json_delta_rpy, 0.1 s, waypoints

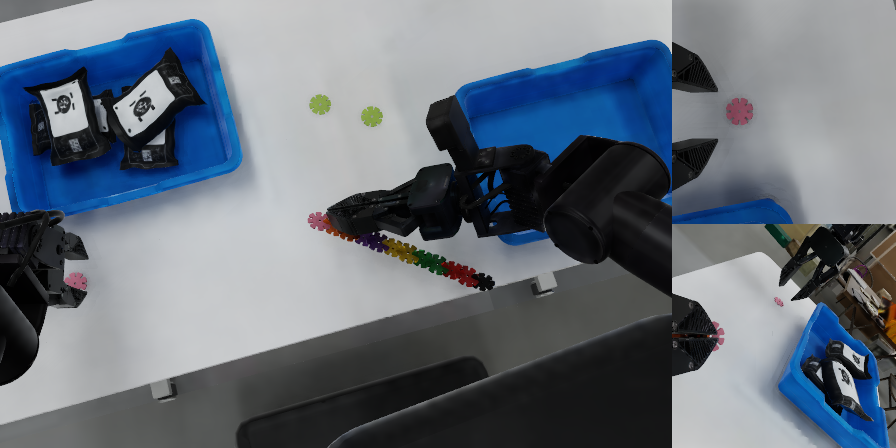R 355 -10 113, 20 85 -49, 69 -47 -54, 2. L 382 352 56, 1 -1 -100, 97 -23 2, 43. Camera 149 49 1008, 21 -6 -97, -26 -97 0

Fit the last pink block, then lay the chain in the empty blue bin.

{"right": {"position": {"x": 2.1, "y": -1.4, "z": 1.0}, "rotation": {"roll": 1.3, "pitch": 1.8, "yaw": 0.0}, "grip": 0.00}, "left": {"position": {"x": 1.5, "y": 16.8, "z": -13.6}, "rotation": {"roll": 0.0, "pitch": 1.0, "yaw": 1.5}}}
